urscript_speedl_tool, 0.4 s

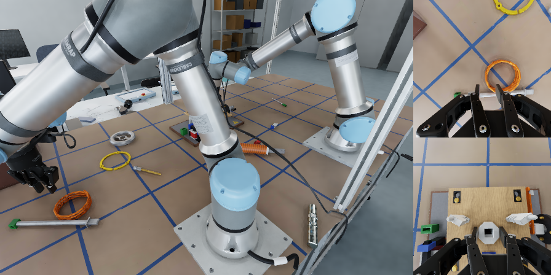R 0 484 1024, -16 97 20, 77 -1 64, 48. L -515 478 453, 0 100 6, 100 0 -5, 38. Camera 579, -1 54 84, 100 1 0

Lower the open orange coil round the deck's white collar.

speedl(in_tool([0.000, 0.001, -0.044, 0.00, 0.00, 0.00]), a=5) # right
rq_move(118) # right
speedl(in_tool([0.000, 0.000, 0.000, 0.00, 0.00, 0.00]), a=5) # left
rq_move(144) # left
